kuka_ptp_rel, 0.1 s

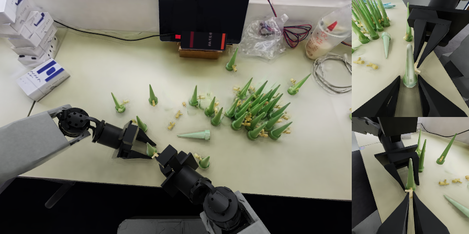R joints 24 -17 24 110 6 -18 22, 373 11 32, 59 65 -48, 74 -67 0, 8. L joints 23 45 -62 -89 18 -8 54, 399 41 13, -22 -83 -51, -97 26 -1, 38. Camera 263 -30 530, 43 -1 -91, -1 -100 0

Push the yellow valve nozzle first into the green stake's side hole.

R: GRIP(0.0)
L: GRIP(33.6)
